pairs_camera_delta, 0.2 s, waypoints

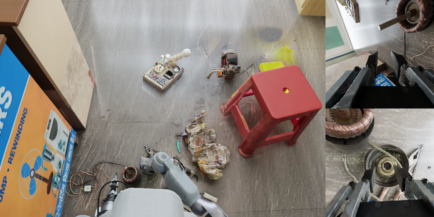R -83 343 1487, -24 26 93, 12 -95 30, 38. L -251 362 1337, -1 -51 86, -19 85 50, 26. Camera 1560, 2 -46 -89

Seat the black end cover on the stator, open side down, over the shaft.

R: position x=-1 y=+13 z=+24 rotation rx=-0.4 ry=+0.2 rz=+0.1 grip=-1 | L: position x=+0 y=+0 z=+0 grip=+2
